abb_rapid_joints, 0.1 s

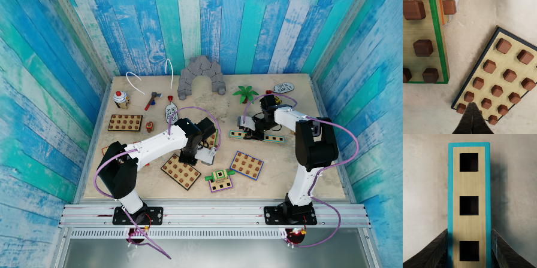R joints 10 110 69 -38 -29 -70, 358 -162 30, 7 50 -86, 99 -14 0, 31. L joints -48 96 74 -68 -6 54, 212 95 96, 7 7 -99, -98 21 -5, 0. Camera -152 25 943, 49 2 -87, 0 -100 -2
T_ROB_R: MoveAbsJ [9.6,110.2,69.4,-38.4,-29.0,-69.6], vmax, fine, tool0;
T_ROB_R: g_MoveTo 31.2;
T_ROB_L: MoveAbsJ [-48.0,96.5,74.2,-68.1,-6.0,53.8], vmax, fine, tool0;
T_ROB_L: g_MoveTo 0.0;

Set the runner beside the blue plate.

T_ROB_R: MoveAbsJ [9.4,113.0,69.0,-35.3,-29.0,-69.8], vmax, fine, tool0;
T_ROB_R: g_MoveTo 0.0;
